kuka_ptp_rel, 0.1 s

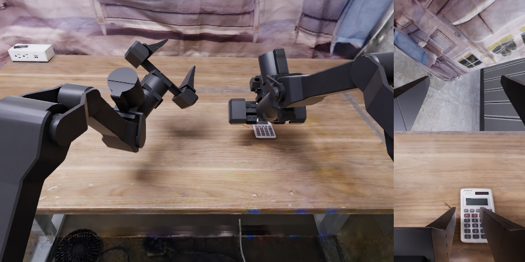R joints 10 124 84 -10 7 7, 547 -180 52, 66 -2 -75, -1 -100 2, 29. L joints -15 138 81 79 17 -142, 581 38 210, 78 -52 35, 18 73 66, 86. Camera -35 20 495, 76 -4 -65, -3 -100 3

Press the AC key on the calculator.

R: PTP_REL {A1 0.09, A2 -1.29, A3 0.16, A4 -1.17, A5 0.01, A6 0.12}
R: GRIP(70.7)
L: GRIP(85.6)
